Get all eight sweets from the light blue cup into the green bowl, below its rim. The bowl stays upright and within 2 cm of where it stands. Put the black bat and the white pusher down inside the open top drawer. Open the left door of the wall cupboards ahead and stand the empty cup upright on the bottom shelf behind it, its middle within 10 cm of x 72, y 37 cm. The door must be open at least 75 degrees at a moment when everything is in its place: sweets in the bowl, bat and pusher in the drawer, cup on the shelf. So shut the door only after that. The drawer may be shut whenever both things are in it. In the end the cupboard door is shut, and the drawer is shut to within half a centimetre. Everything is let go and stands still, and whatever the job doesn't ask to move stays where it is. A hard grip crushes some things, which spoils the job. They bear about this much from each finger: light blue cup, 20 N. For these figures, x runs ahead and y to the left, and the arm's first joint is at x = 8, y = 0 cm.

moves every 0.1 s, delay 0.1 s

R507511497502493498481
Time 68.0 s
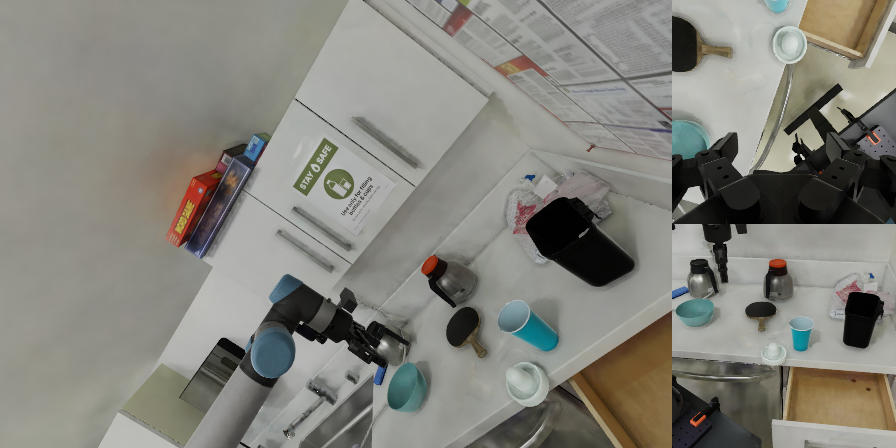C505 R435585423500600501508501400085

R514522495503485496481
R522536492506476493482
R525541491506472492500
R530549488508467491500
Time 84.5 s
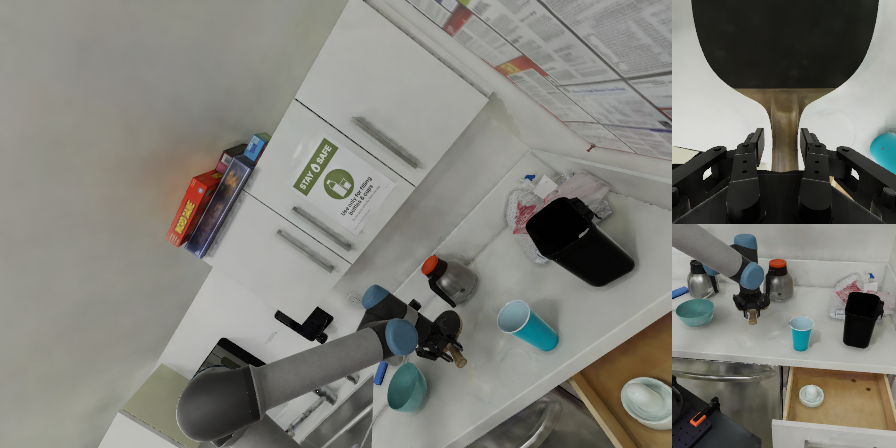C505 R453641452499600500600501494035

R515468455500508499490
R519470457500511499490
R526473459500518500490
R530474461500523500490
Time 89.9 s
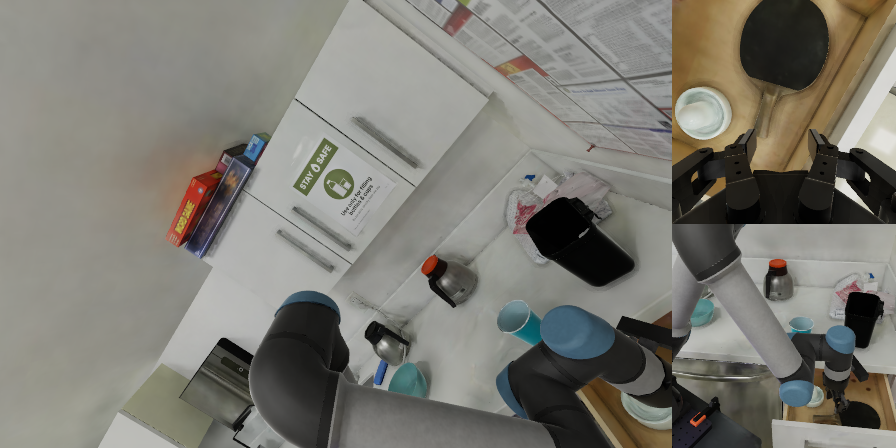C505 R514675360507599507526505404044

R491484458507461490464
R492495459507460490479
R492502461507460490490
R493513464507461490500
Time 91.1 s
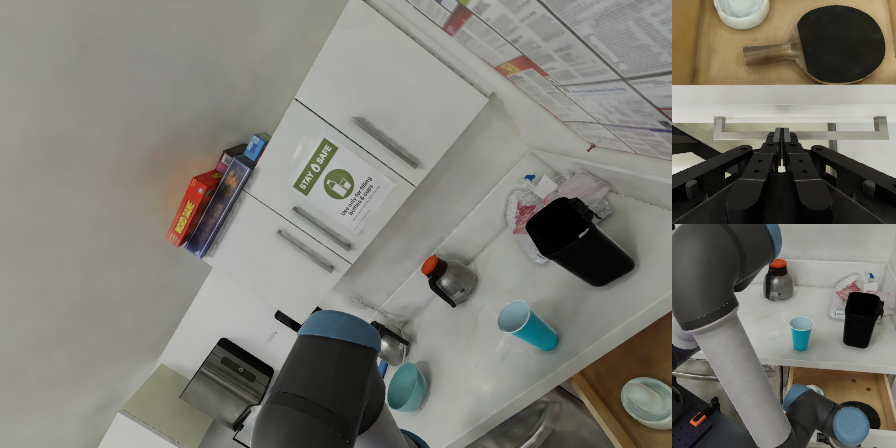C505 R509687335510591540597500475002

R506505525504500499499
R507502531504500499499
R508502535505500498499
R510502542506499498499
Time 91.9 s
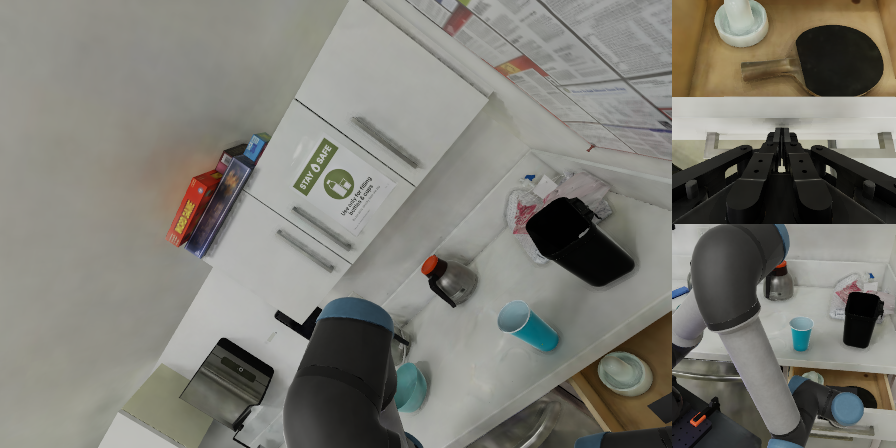C505 R516690360513585551597500474002

R512501554507500499499
R512501554507500498499
R512501553507500499499
R511501550506499498499
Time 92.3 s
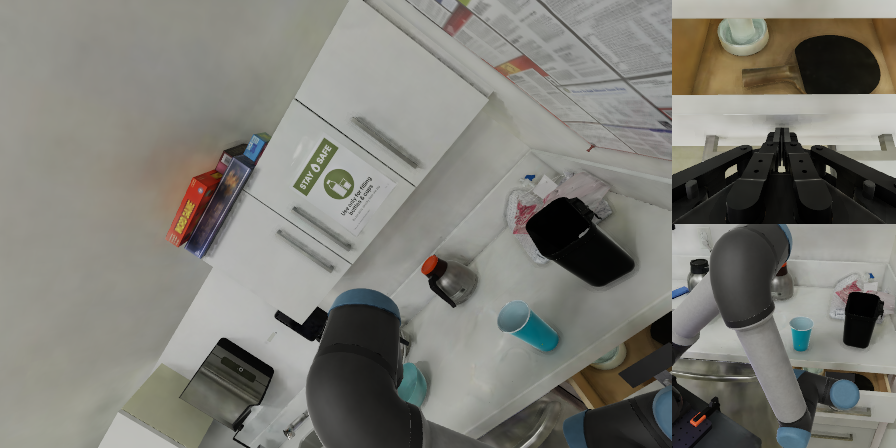C505 R521690378515580558597500474002

R510500547506500499499
R509500540505500499499
R508500534504500500499
R506500527503499499499
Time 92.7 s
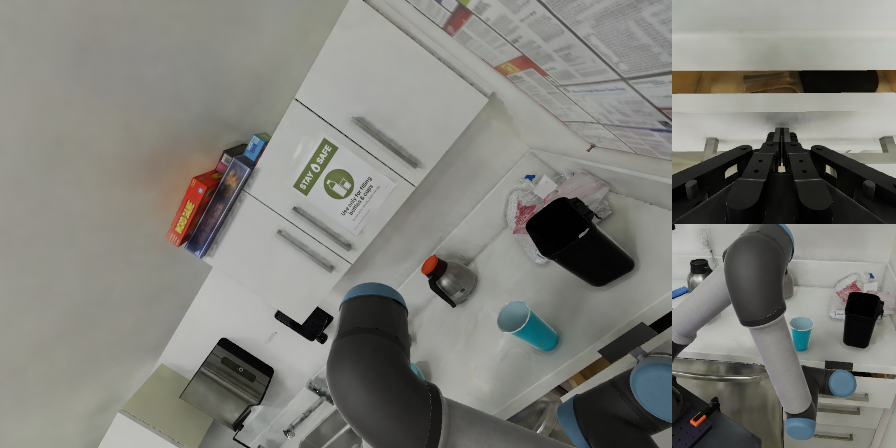C505 R525690394517576563597500474002

R505500523
R503500518
R503500515
R502500510
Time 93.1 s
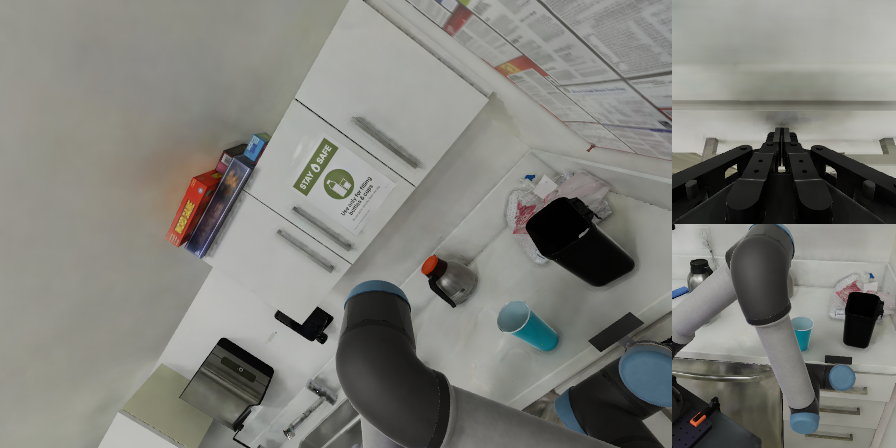C505 R527691401517575564597500475002

R501500508
R500500504
R500500503
hold
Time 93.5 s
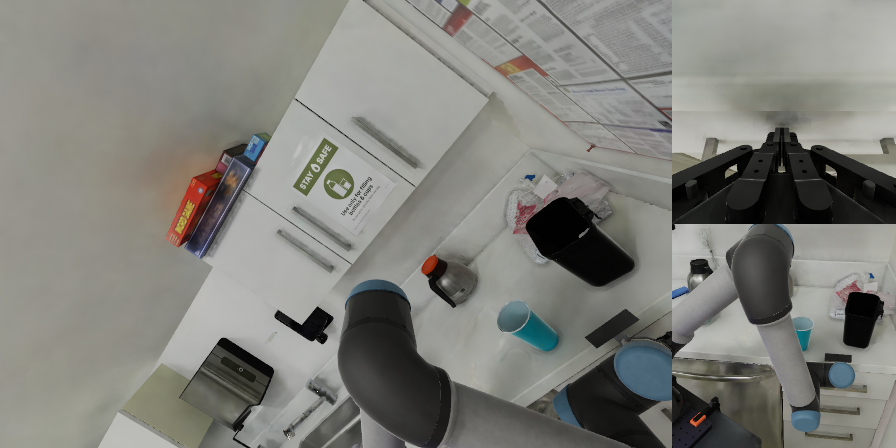C505 R527691403517575564597500475002

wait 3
R500500502
R500500502
R500500502
hold
hold
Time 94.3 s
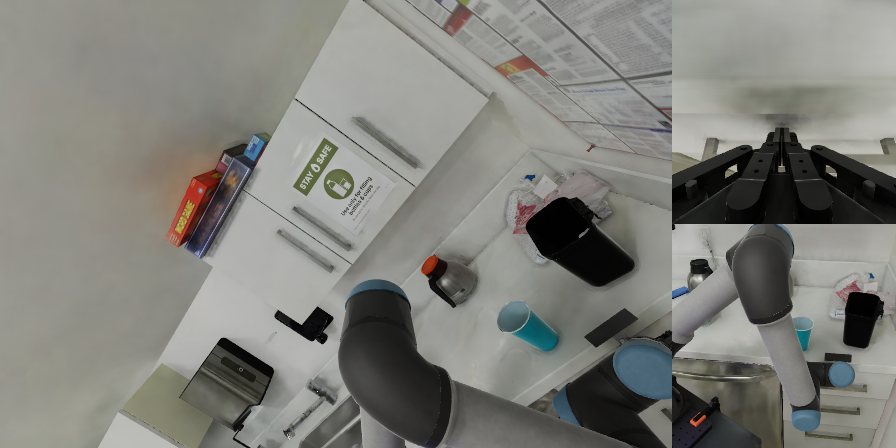C505 R527691404517575565597500475002

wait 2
R498493494
R497486488
R494471484
R492462484501499500499
R488448489502497500540
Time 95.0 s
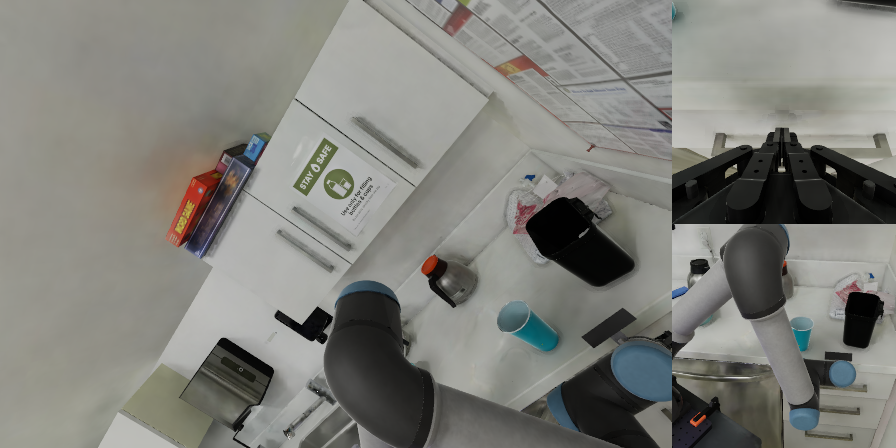C505 R525684401516574565597500475002

R486440493502496499540
R483430502502494499540
R481426506502494499540
R478424513503493499540
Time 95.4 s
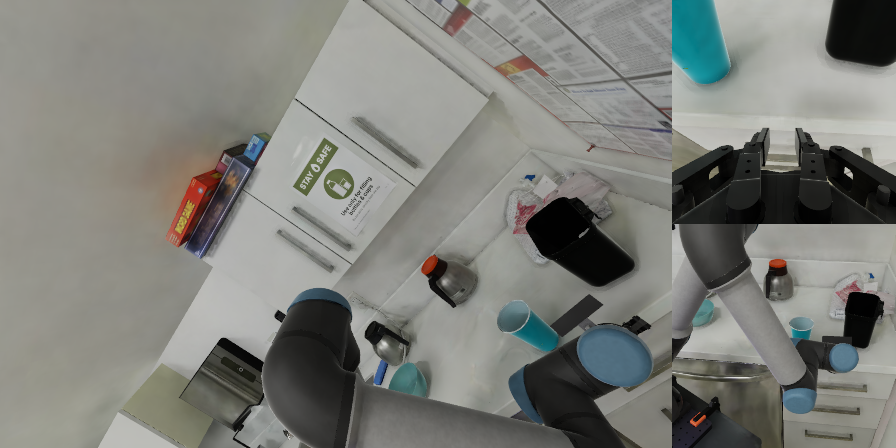C505 R520663400512572568598501481032

R476426517503493499540
R472430524503491500535
R469434528504490500523
R465437535504490500511
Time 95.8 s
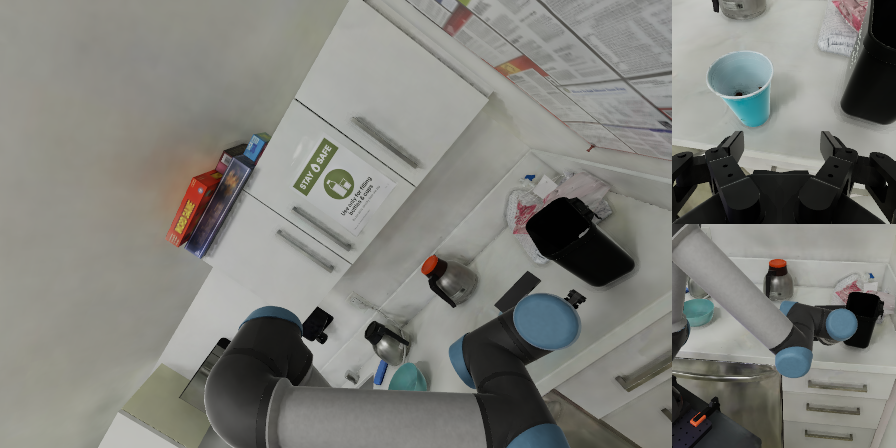C505 R511637407505569572600502491080

R464440538505490500500
R462441541505489500500
R462442541505488500500
R462441541505489500500
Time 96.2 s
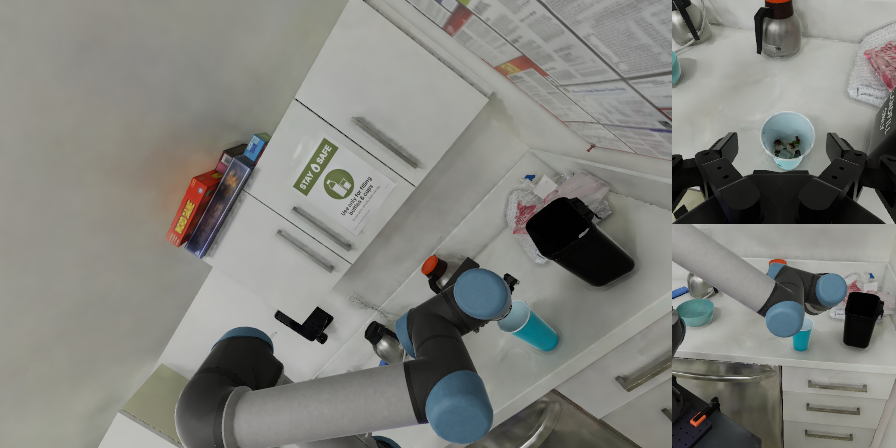C505 R497615422494564576600503505085

R462442541505489501500
R462441541505489501500
R461442541505489500500
R461441541505489500500
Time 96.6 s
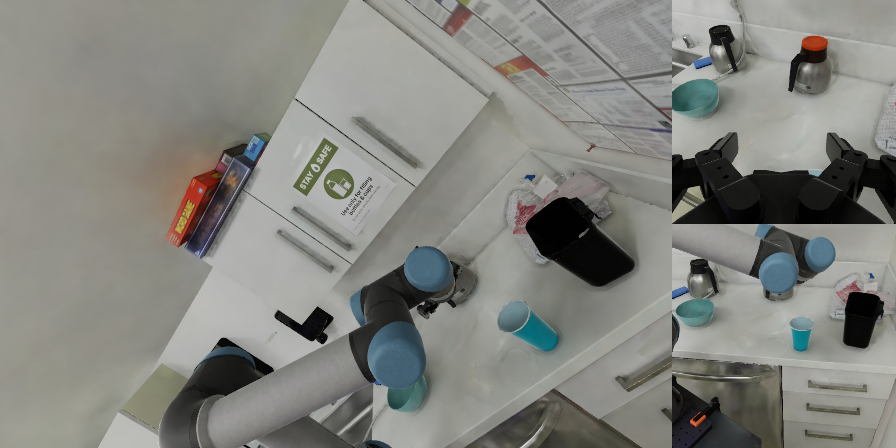C505 R483594437482559579598504519085

R461442541505489500500
R461442541505489500500
R461442541505489500500
R461442541505489501500
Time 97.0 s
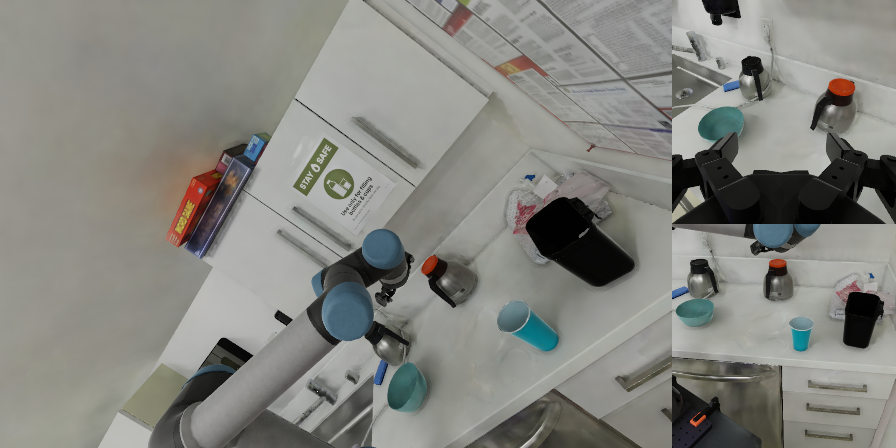C505 R469573453471554579594503533085

R461442541505489501500
R461443541505489500500
R462444541505489500500
R464449541504491500500
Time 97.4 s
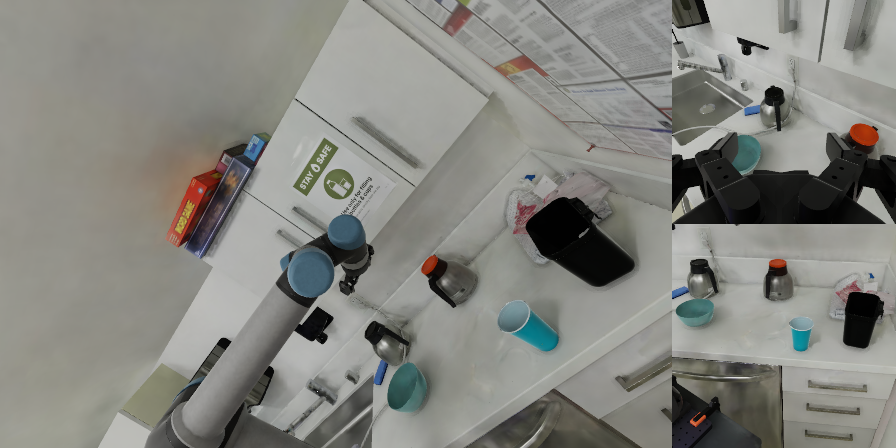C505 R455553468459548577589502546085

R465454541503493501500
R469462539502496500500
R473467537
R479476531
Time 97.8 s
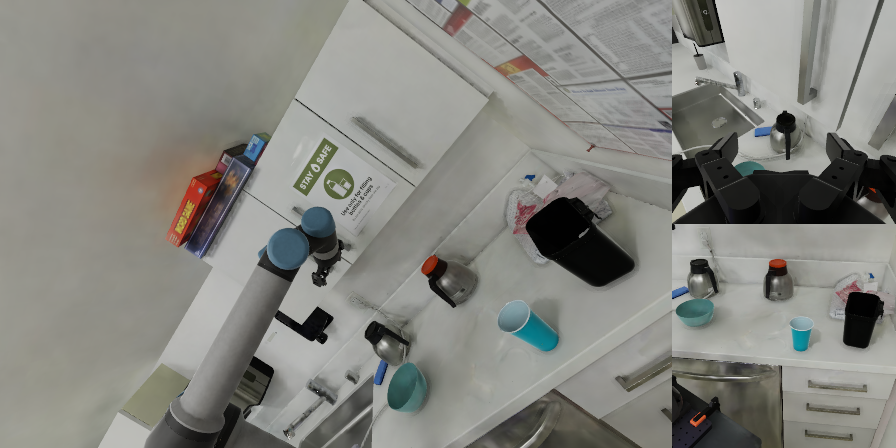C505 R443537483452545575585501553085

R482480526
R490490514
R496495505
hold
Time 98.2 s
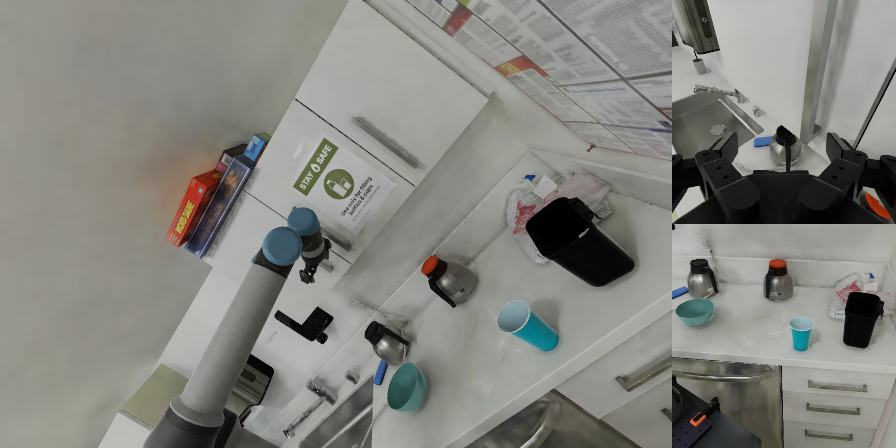C505 R437531492452545575584500554085

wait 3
R497500506
R493500512
R488500520
R487501522
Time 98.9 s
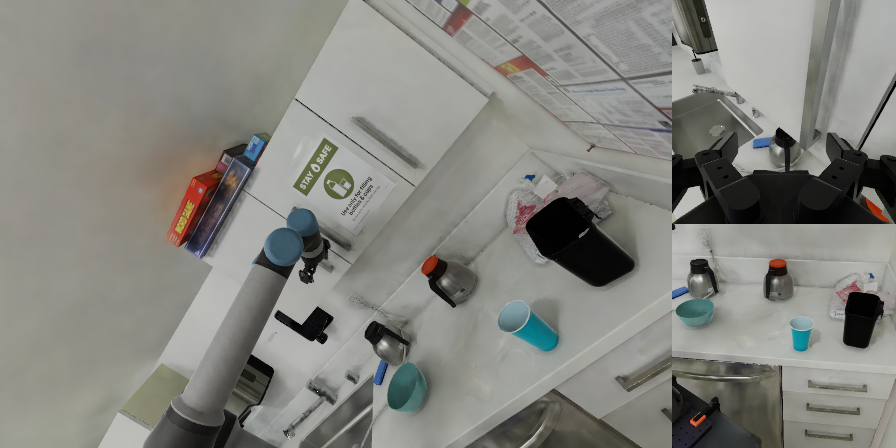C505 R436530495452545576585500553085

R487502520
R488502516
R490502509
R492502504500501501500
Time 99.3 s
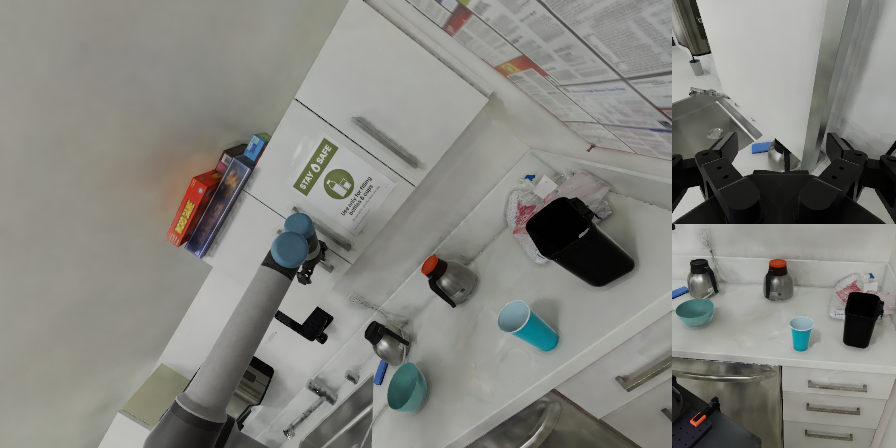C505 R432530501453545576585500553085

R493502495500503501500
R492500490500505500500
R491500485500507500500
R490500483500508500500
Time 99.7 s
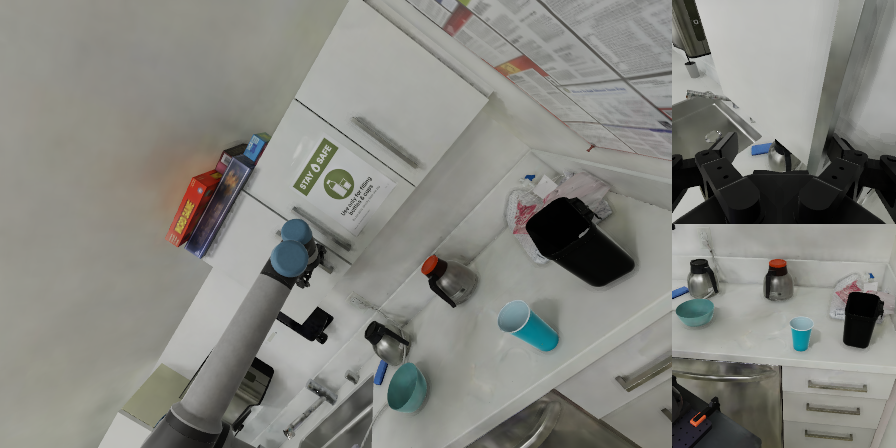C505 R429531500456545578587500550085

R487500479500510500500
R485500476500512500500
R482500473500514500500
R480500473500514500500
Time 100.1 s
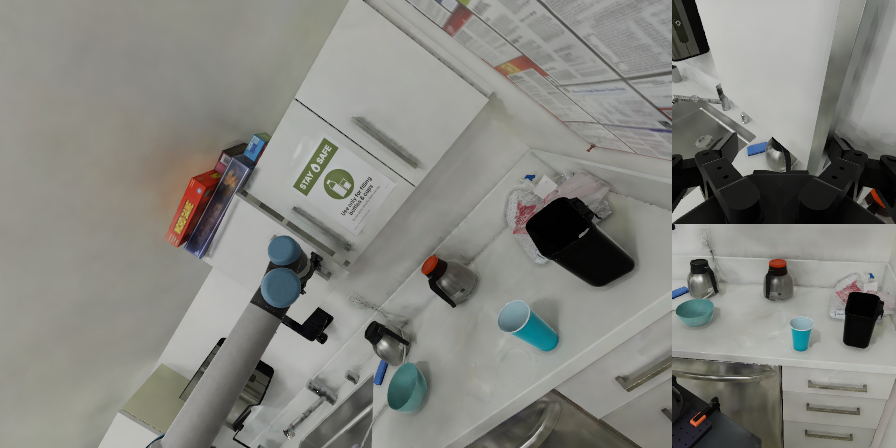C505 R425531492466545583593500538085

R477500472499515500500
R475500472500516500500
R473500473500517500500
R472500474500516500500
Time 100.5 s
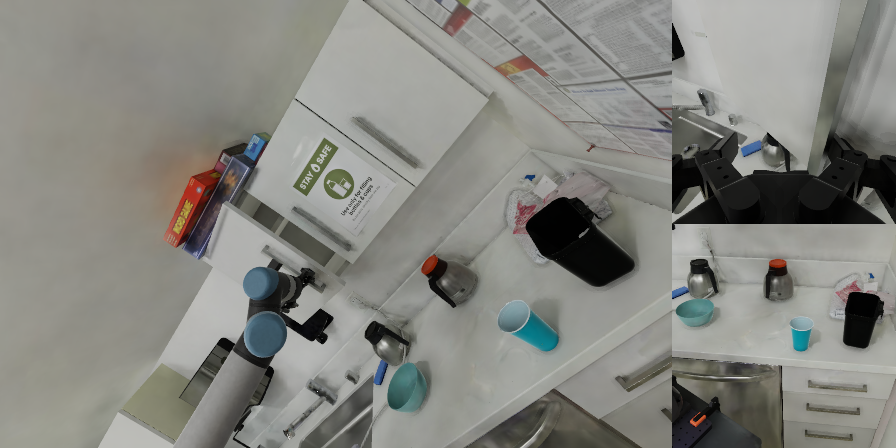C505 R417530482483545588598500519085

R470500476500516500500
R469501477500516500500
R467501480500517500500
R467501481500517501500
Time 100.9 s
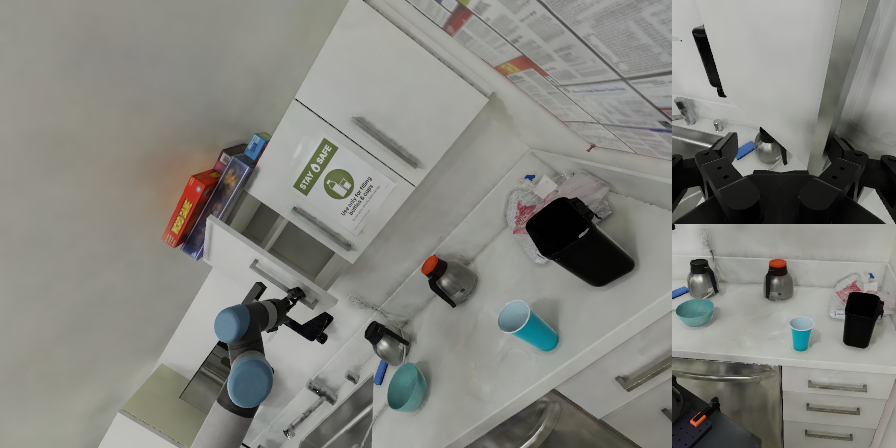C505 R406530474502545589600500498085

R465500483500516501500
R464500484500516500500
R463501486500515500500
R462501487500514500500
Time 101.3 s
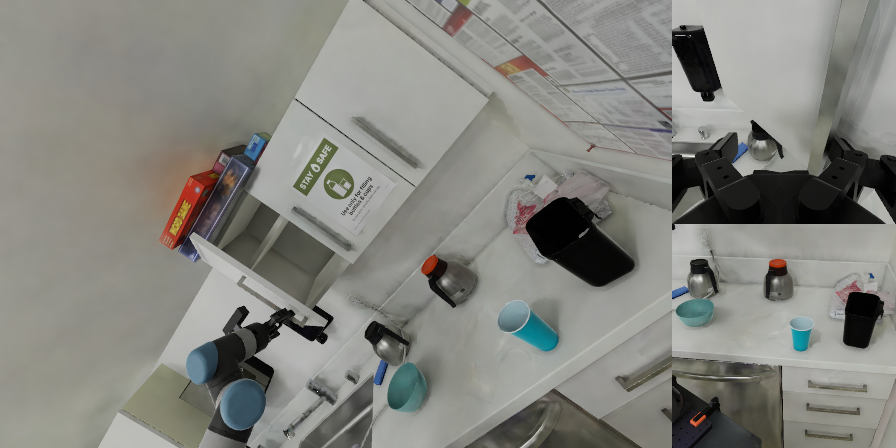C505 R394530468521545587597500477085

R461501489500512500500
R461501491500512500500
R461501493501512500500
R461501495500511501500
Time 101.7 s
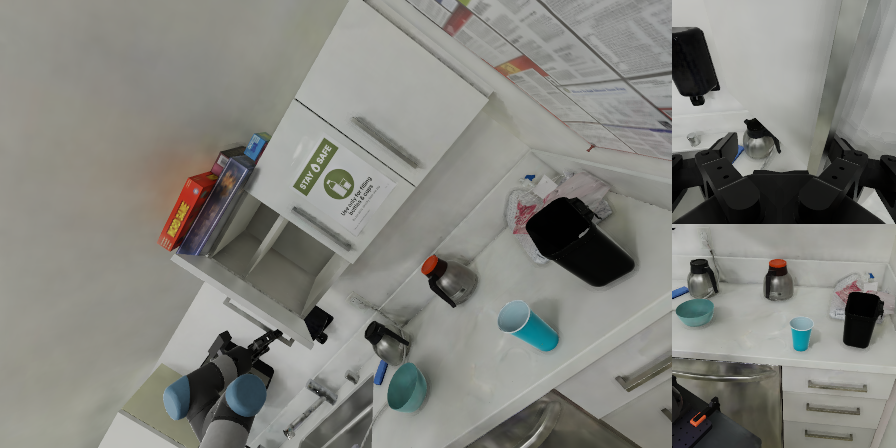C505 R380530464535545582592500461085

R460501498500511500500
R460500499500511500500
R461500501500511500500
R464500503500510500500
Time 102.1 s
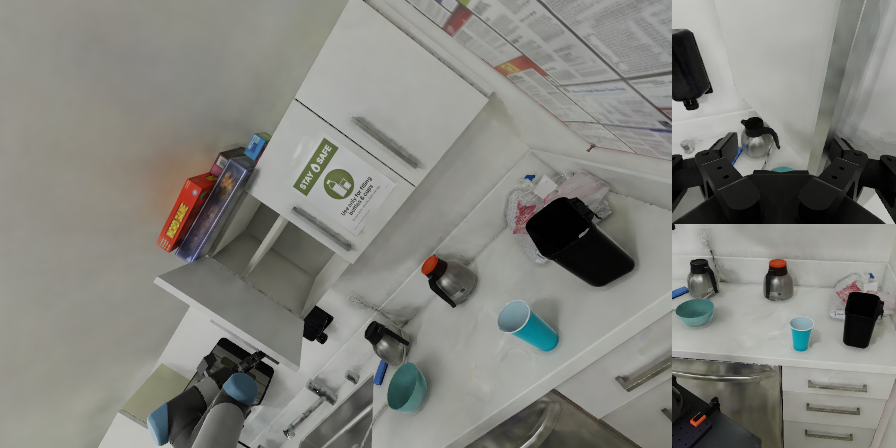C505 R366531463547545576585500447085

R468500504500509500500
R472500505500508500500
R477500504500506500500
R480500504500505500500
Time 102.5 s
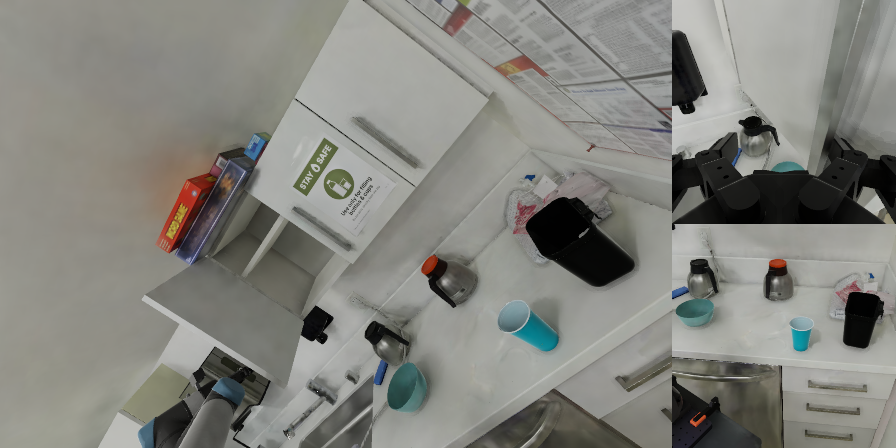C505 R355530464555545570579500438085

R485500503500504500500
R488500503500504500500
R494500502
R497500501
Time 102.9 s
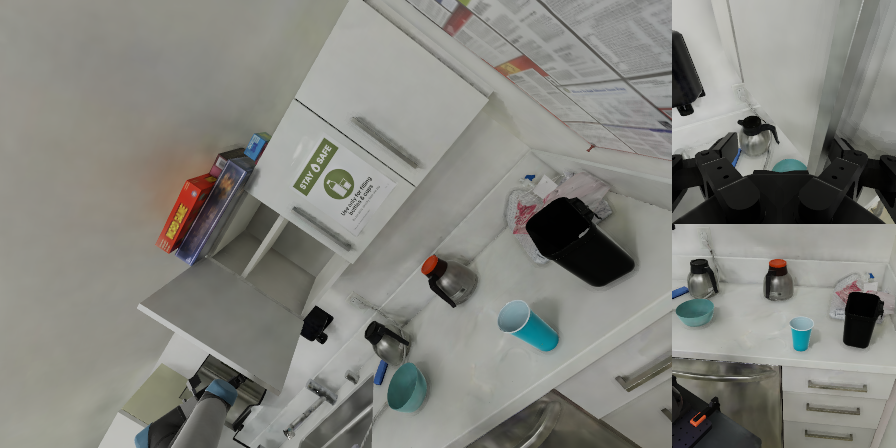C505 R349531466559545567575500434085

hold
hold
R495500494
R491500488
R485504483
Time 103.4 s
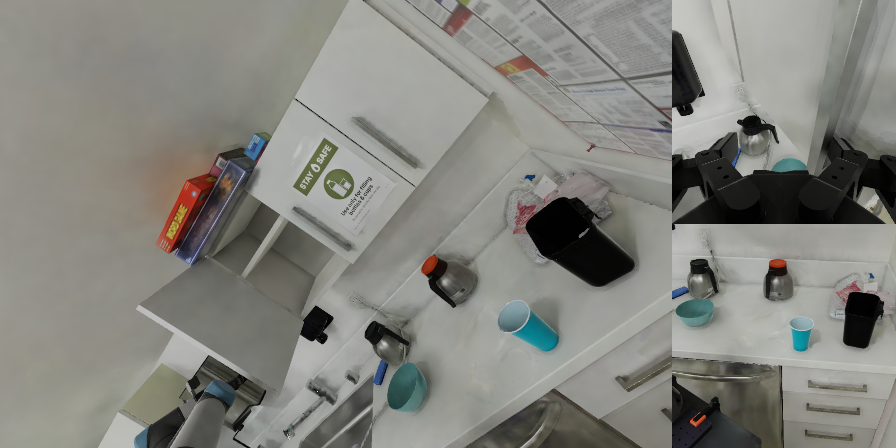C505 R348531465559545567575500434085

R484507483
R480519487500499501500
R478528491
R479545499499498501500
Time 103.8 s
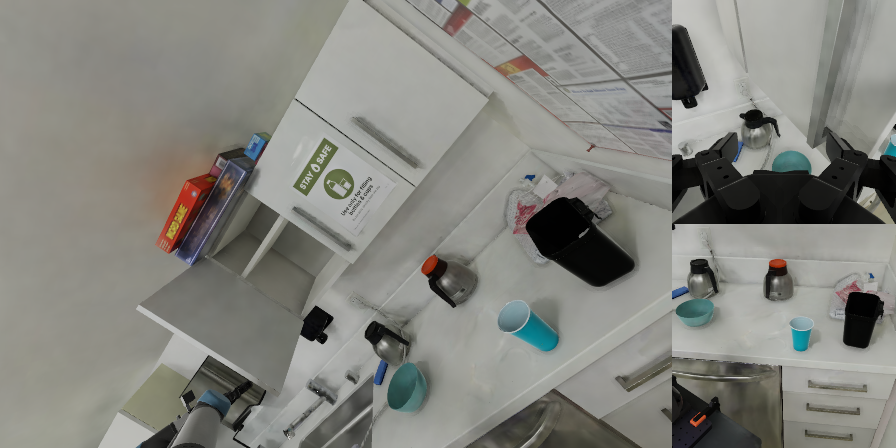C505 R342535460559545567575500434085

R482554505499497500500
R490565513499496501500
R496568517499496501500
R507571520499496501500
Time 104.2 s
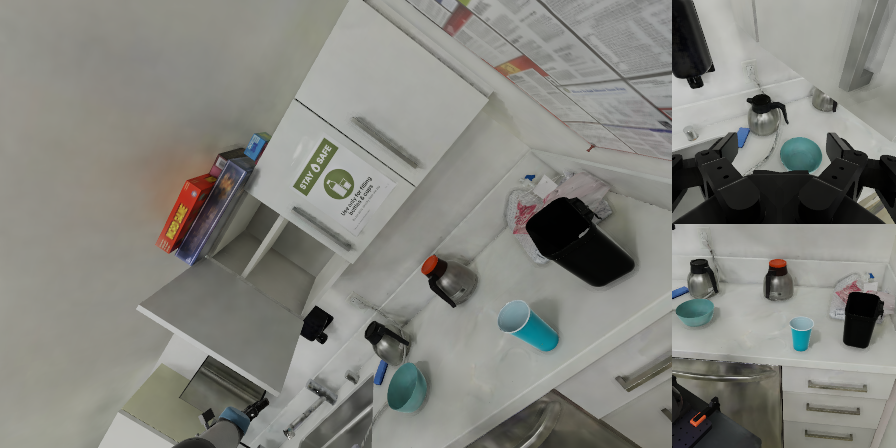C505 R336555462555547569578501437085

R514571521498496500500
R526568520497498501500
R534565519497500502500
R546558515496504504500
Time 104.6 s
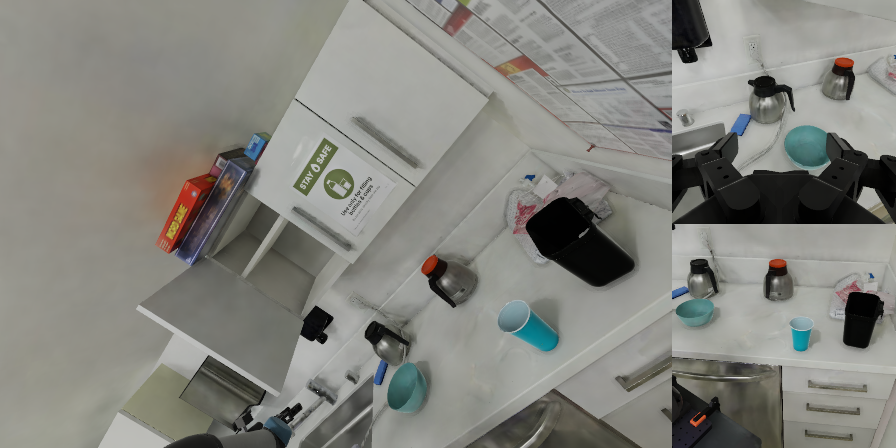C505 R342580470552549570580501440085

R552554513495507504500
R561547509494510505500
R565544508494512505500
R569541506494513506500
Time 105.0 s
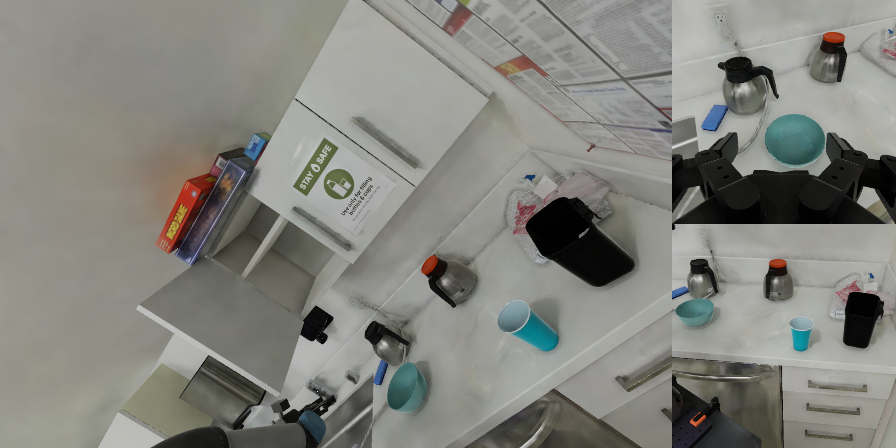C505 R361599474555556562574501433085

R568541506494514506500
R569540503493513506500
R568539501493512506500
R568534492493507507500
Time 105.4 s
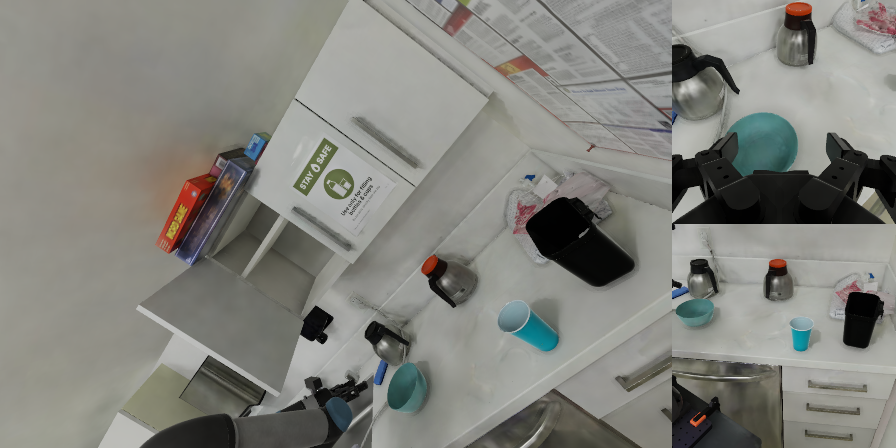C505 R386613476559565548562501422085

R566530486493504507500
R565524474493499507500
R565520468493496507500
R564515460493492507500
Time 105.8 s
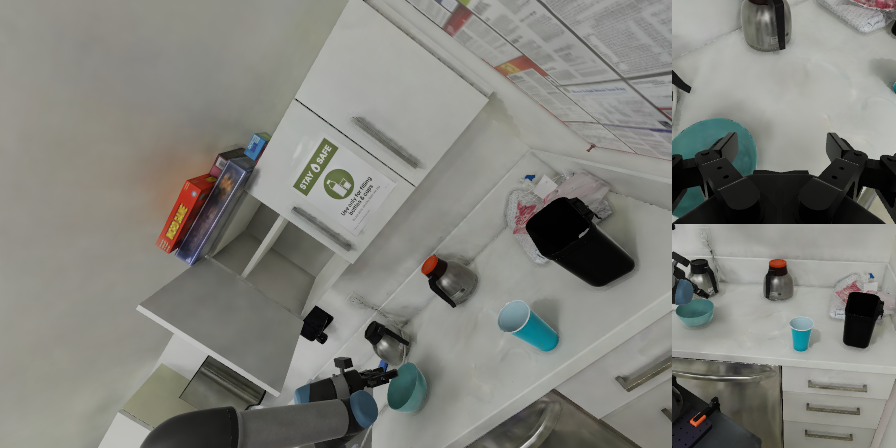C505 R410624470555574540559499419085

R564512457493491508500
R563511455493490508500
R563512455493490508500
R562513455493490507500
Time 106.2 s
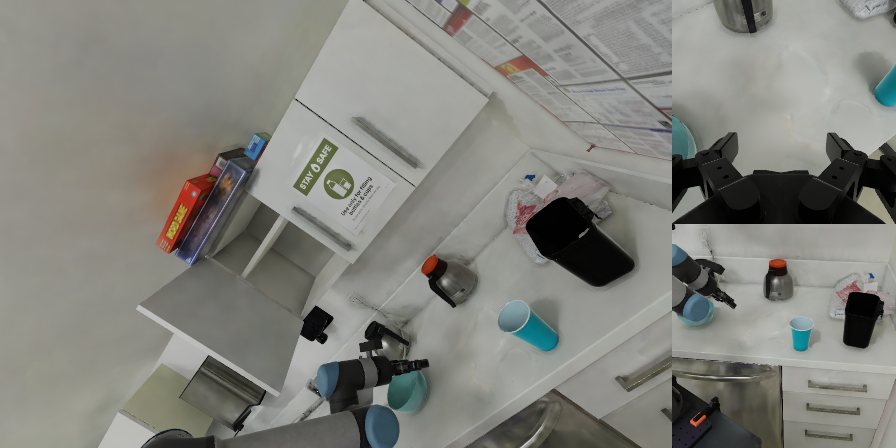C505 R434628455542582538568499427085

R562513455493490507500
R560514457497490504500
R558515460502490501500
R554520464509491495500
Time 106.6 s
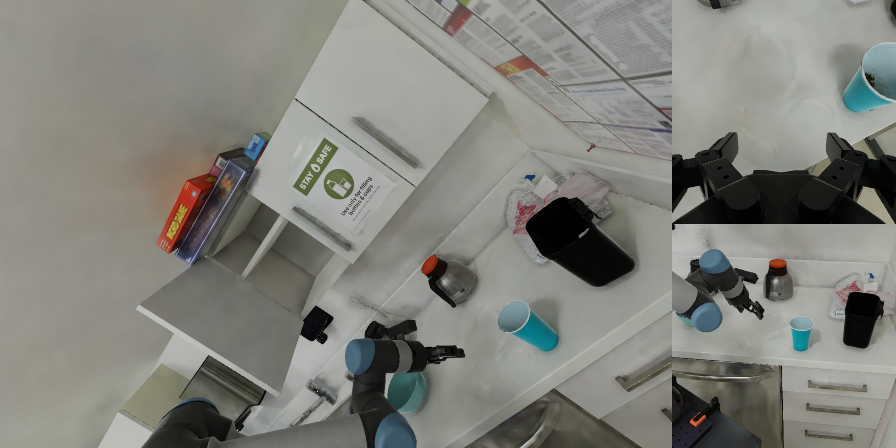C505 R456633439531587538577500436085

R552523467514492492500
R548526470520493487500
R546528472525494484500
R540527476526494484500
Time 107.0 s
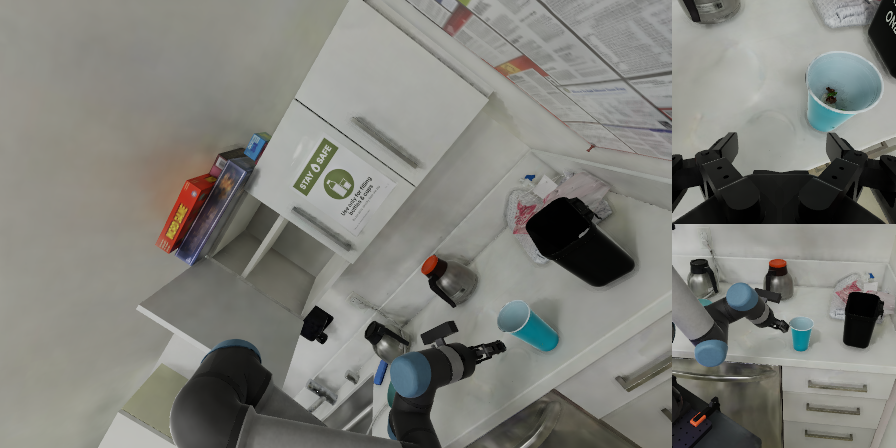C505 R475642427536574557583501445085

R536525478524495485500
R530520482520496488500
R526518483517497489500
R515510490510498494500
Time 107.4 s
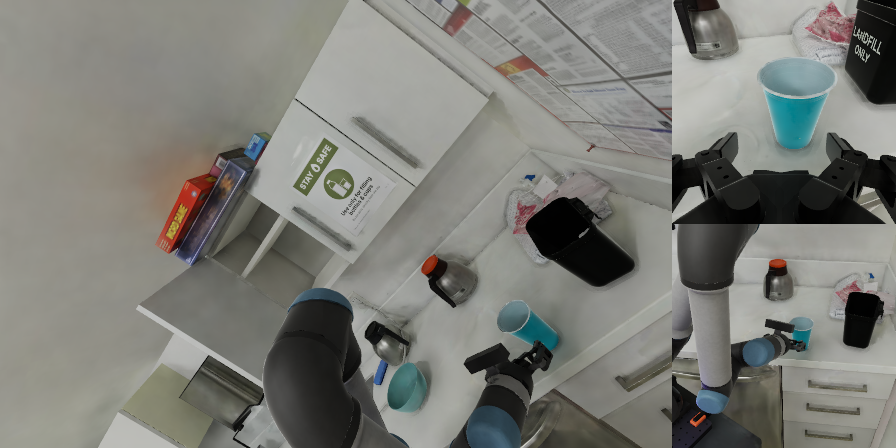C505 R488651419543546577587501451085

R506504495504499497500
hold
hold
hold
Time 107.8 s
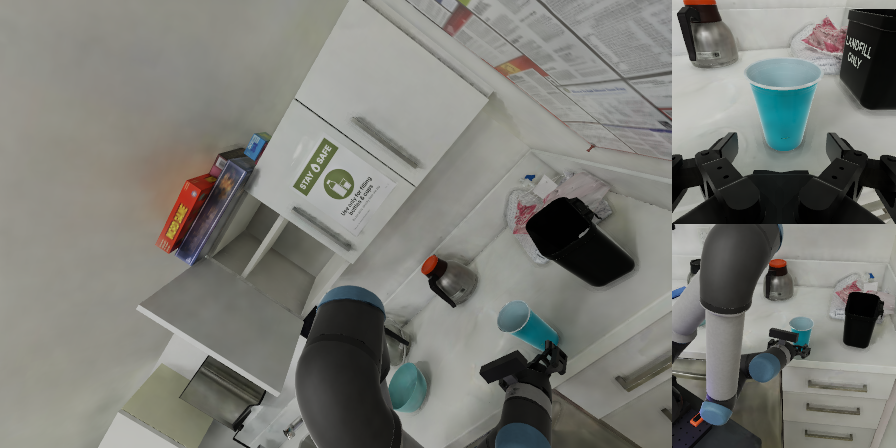C505 R491652418544540581588501452085

R504502505500497500500
R508505510500495500500
R512509518499493500500
R513510521500493500500
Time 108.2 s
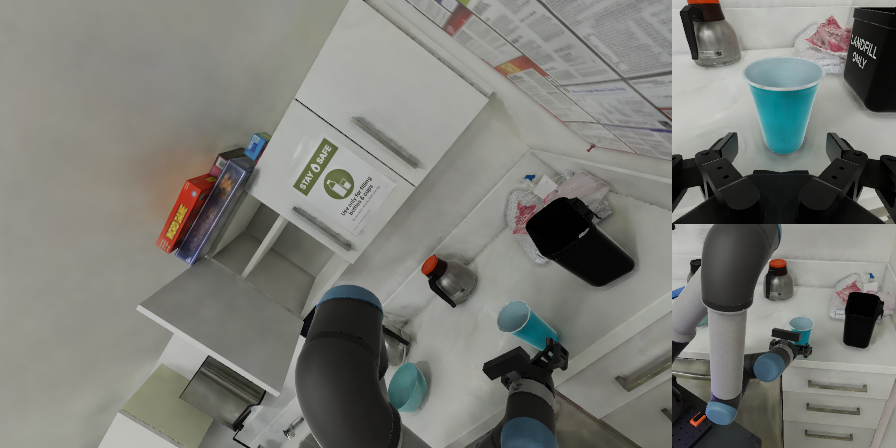C505 R493654420540540582590501456085

R513513526500494500500
R513513527500496500500
R511513527
R509512524
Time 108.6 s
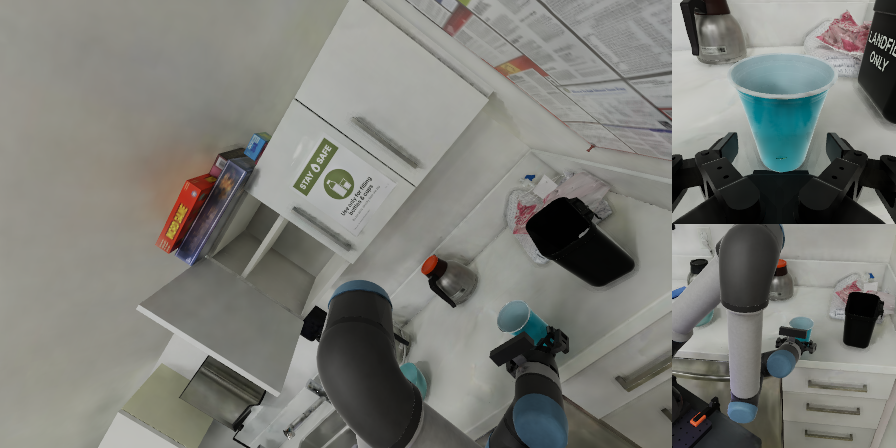C505 R498658429535540584592500461085

R506510519
R505509516
R504506511
R503505509
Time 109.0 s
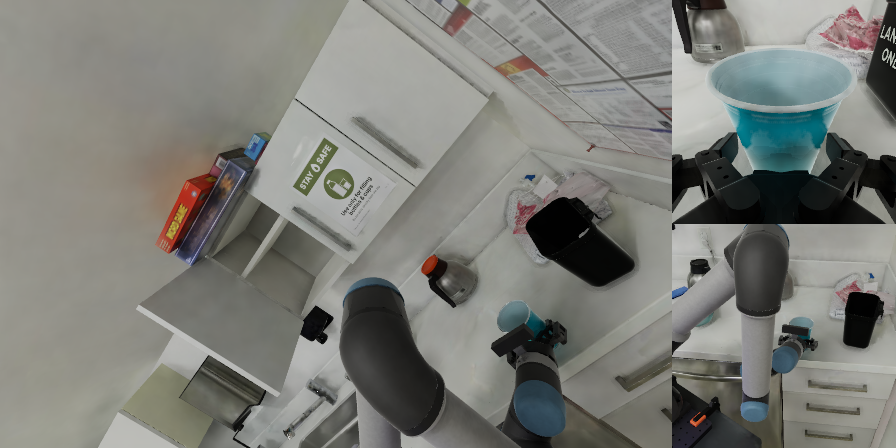C505 R500661435535540585592500462085

R501503505
R500502503
hold
hold
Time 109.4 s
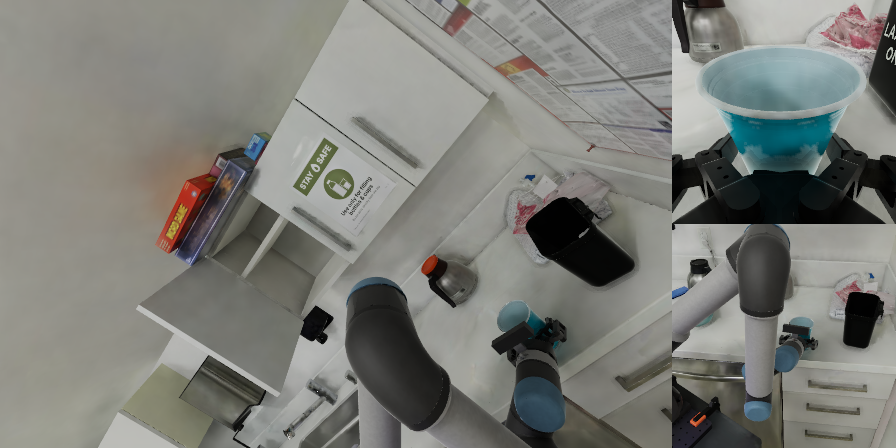C505 R501662437535540585592500462085

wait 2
R499501500500500500489
R500501500500500500489
R500500500500500500490
hold
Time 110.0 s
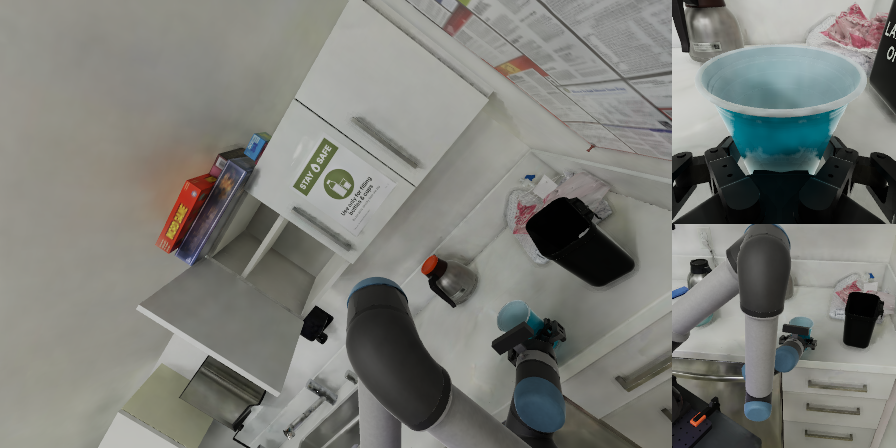C505 R501662437535540585592500462075

hold
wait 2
R500496500
R500493500
R500486500
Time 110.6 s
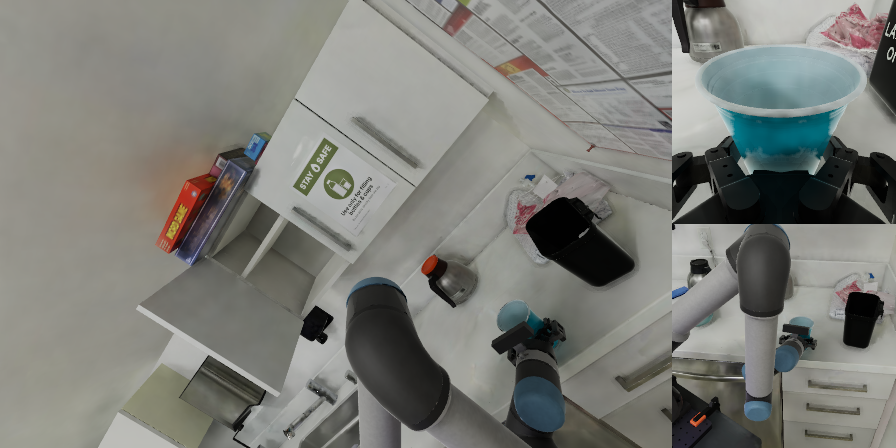C505 R501661437535540585592500462075

R500481500
R500476500
R500475500
R500476500
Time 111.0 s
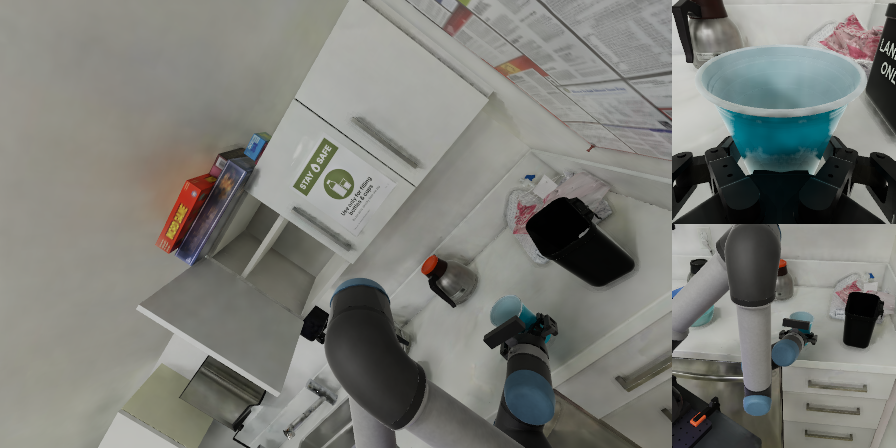C505 R501655437535540585592500462075

R500478500
R500487500
R500494500
hold
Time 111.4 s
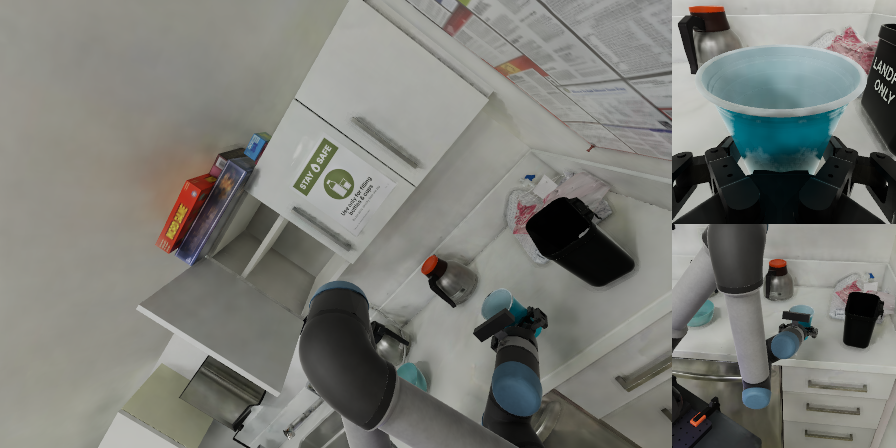C505 R501648437535540585592500462075

hold
R500508500
R500517500
R500527500
R500530500
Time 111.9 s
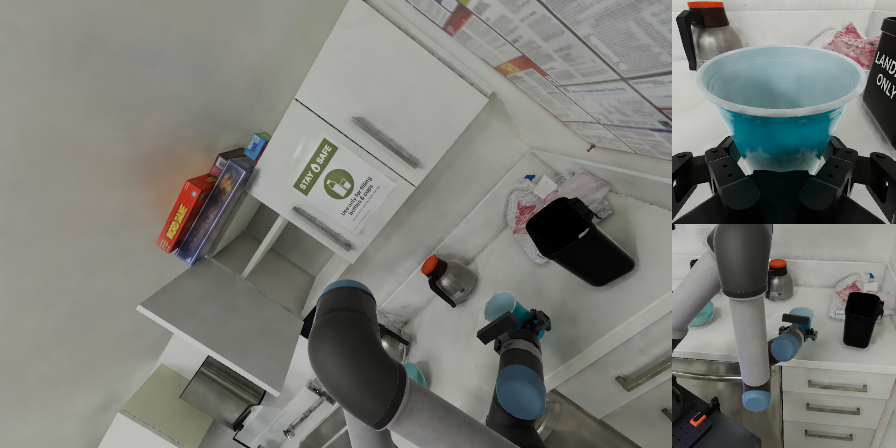C505 R501652437535540585592500462075

R500527500
R501521500
R501512500
R501507500
